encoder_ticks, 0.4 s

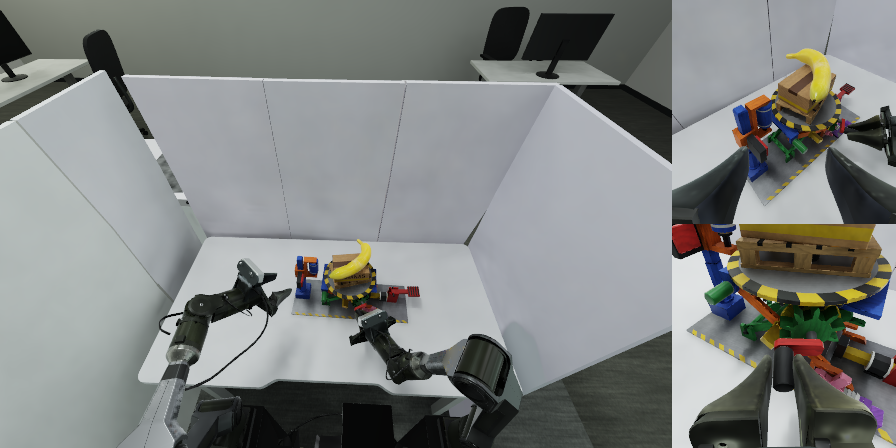R joints 58 104 -27 34 -49 -12, 287 -37 110, 79 44 -42, 49 -87 0, 16. L joints 9 57 -43 -62 51 82, 278 193 297, 65 -59 -48, -67 -74 0, 61. Camera -95 19 944, 68 4 -73, 5 -100 0
2702,3235,1737,2436,1494,1909,16,2156,2695,1560,1338,2626,2977,61

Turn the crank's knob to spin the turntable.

2689,3189,1740,2451,1516,1880,11,2156,2695,1560,1338,2626,2977,62
